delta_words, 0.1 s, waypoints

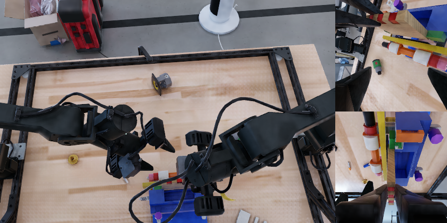R 38 691 159, -50 87 -4, 9 0 -100, 10. L -26 716 218, 74 66 -14, -66 67 -35, 79. Camera 904, -1 90 44, 100 1 0

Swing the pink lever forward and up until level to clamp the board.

R down 7 near 2 tipleft 1 close 10 L right 0 tipaway 0 open 1
